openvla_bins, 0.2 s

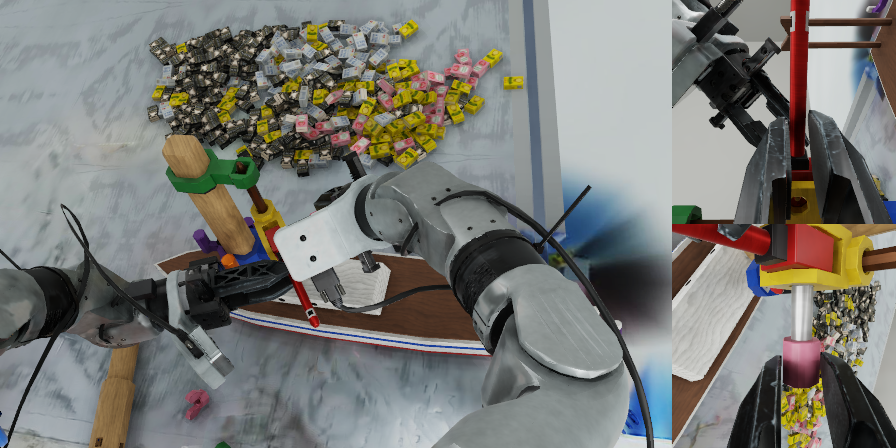R -8 -8 690, -43 4 90, -43 -89 -16, 19. L -49 49 664, 97 -23 -10, 21 55 81, 9. Camera 717, -21 -55 -81

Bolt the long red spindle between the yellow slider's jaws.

126 129 128 127 127 128 0 128 128 128 128 128 128 0
